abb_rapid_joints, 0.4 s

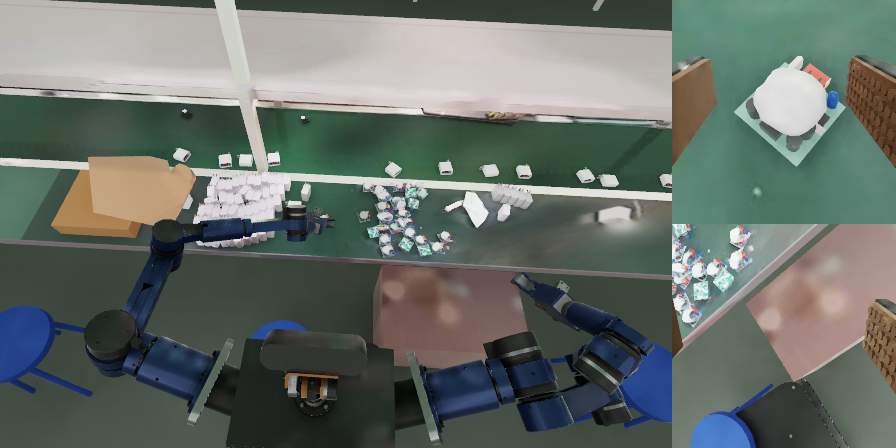R joints 98 -50 -153 -60 -145 -88, 237 -502 374, 56 1 -83, -52 -78 -36, 75. L joints 9 79 -63 137 -48 103, 630 50 36, 68 -18 -71, -25 -97 0, 57. Camera -125 -29 1229, 52 2 -85, 7 -100 2
T_ROB_R: MoveAbsJ [98.0,-50.4,-152.6,-59.5,-145.2,-87.5], vmax, fine, tool0;
T_ROB_R: g_MoveTo 75.3;
T_ROB_L: MoveAbsJ [8.6,79.5,-62.8,137.0,-47.9,102.7], vmax, fine, tool0;
T_ROB_L: g_MoveTo 56.9;

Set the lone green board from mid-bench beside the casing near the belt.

T_ROB_L: MoveAbsJ [9.6,80.8,-60.7,137.7,-46.8,103.0], vmax, fine, tool0;
T_ROB_L: g_MoveTo 15.1;
